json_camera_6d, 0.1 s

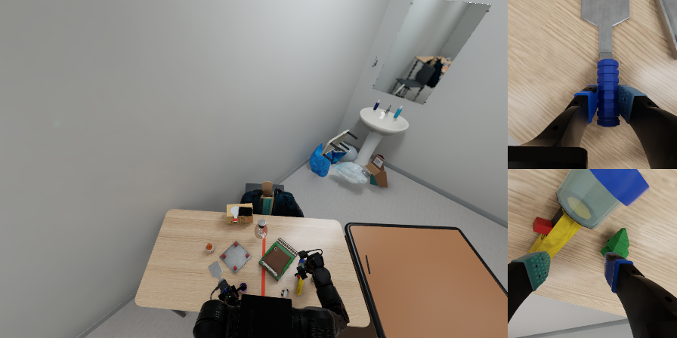R 283 562 1033, 2 78 62, 94 -22 25, 53. L -147 629 1018, -35 16 92, 84 -38 39, 20. Camera 1195, 2 -70 -72
{"right": {"position": [0.283, 0.562, 1.033], "rotation": [-0.336, -0.580, 0.742, 0.942, -0.224, 0.251], "gripper": 0.053}, "left": {"position": [-0.147, 0.629, 1.018], "rotation": [-0.412, -0.911, 0.007, 0.841, -0.378, 0.387], "gripper": 0.020}}

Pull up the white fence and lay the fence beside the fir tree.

{"right": {"position": [0.252, 0.550, 1.033], "rotation": [-0.413, -0.581, 0.701, 0.910, -0.280, 0.304], "gripper": 0.054}, "left": {"position": [-0.147, 0.629, 1.018], "rotation": [-0.412, -0.911, 0.007, 0.841, -0.378, 0.387], "gripper": 0.000}}
